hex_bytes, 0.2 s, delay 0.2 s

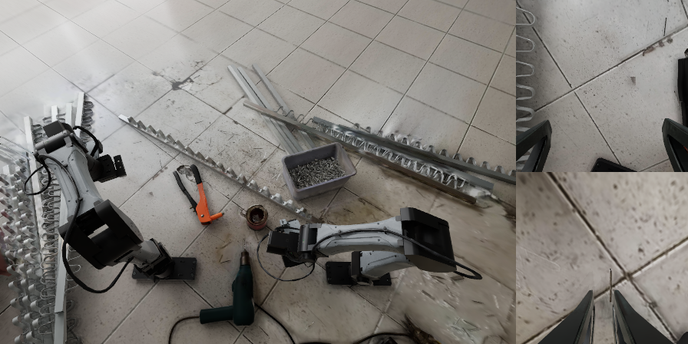R 113 888 202, -4 99 13, 96 0 28, 20. L -469 718 393, -10 97 22, 91 0 41, 98. Camera 911, 0 87 50, 100 0 0

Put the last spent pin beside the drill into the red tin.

81281280F81880A7DAC89800800800800800800000
